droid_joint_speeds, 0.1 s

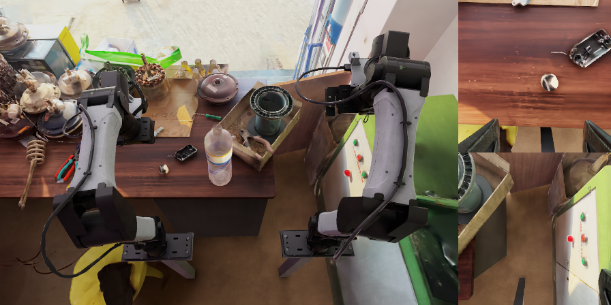R joints -14 77 98 -83 -5 -12, 275 -292 304, 48 -2 -88, -1 -100 2, 98. L joints 8 77 76 -75 2 8, 263 270 194, 25 -1 -97, 0 -100 1, 61. Camera -180 6 852, 51 1 -86, -2 -100 -2

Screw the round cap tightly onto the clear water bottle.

[0.00, 0.00, 0.00, 0.00, 0.00, 0.00, 0.00, -0.02, 0.13, -0.15, 0.04, 0.02, -0.02, 0.38]
